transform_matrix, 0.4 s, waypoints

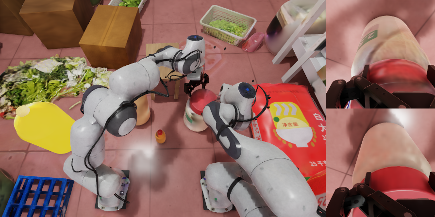R 340 -249 247, 22 14 -96, -50 86 1, 88. L 461 -184 249, -22 -14 -97, 50 -86 1, 88. Camera -83 -12 1107, 46 2 -89, 1 -100 -2
right matrix: -0.836 -0.502 0.221 0.340 -0.481 0.865 0.142 -0.249 -0.263 0.013 -0.965 0.247; gripper: 0.088
left matrix: 0.836 0.503 -0.221 0.461 0.483 -0.864 -0.140 -0.184 -0.262 0.011 -0.965 0.249; gripper: 0.088

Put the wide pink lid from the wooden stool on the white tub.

right matrix: -0.827 -0.507 0.243 0.327 -0.487 0.862 0.140 -0.257 -0.280 -0.003 -0.960 0.256
left matrix: 0.828 0.505 -0.244 0.470 0.485 -0.863 -0.143 -0.175 -0.283 0.000 -0.959 0.253
